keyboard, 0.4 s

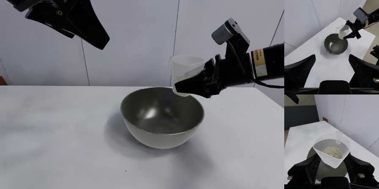R 102 155 337, -78 43 45, 51 1 86, 62. L -94 41 268, 52 72 46, 67 0 -74, 99. Camera 327, 0 50 87, 100 -1 0

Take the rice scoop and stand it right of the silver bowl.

R> d77 f23 w15 k1 e6 l1 x11 L> d1
